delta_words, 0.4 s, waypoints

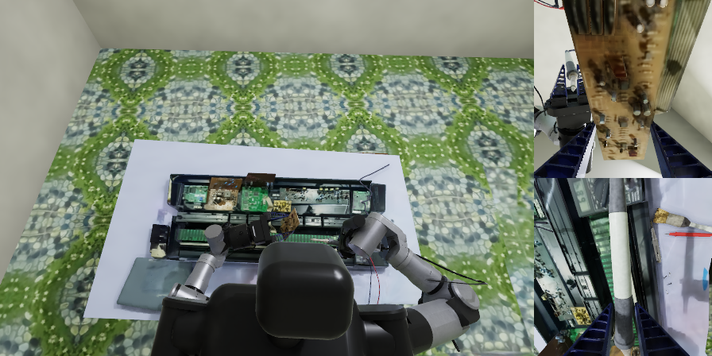R 267 1093 283, -1 99 16, -22 15 -96, 26. L 83 1074 353, 97 -2 23, -24 -4 97, 62. Camera 1318, 0 89 46, 100 0 0

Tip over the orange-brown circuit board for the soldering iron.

R left 14 down 4 tipaway 0 close 26 L up 6 away 2 ccw 2 tipright 5 close 40
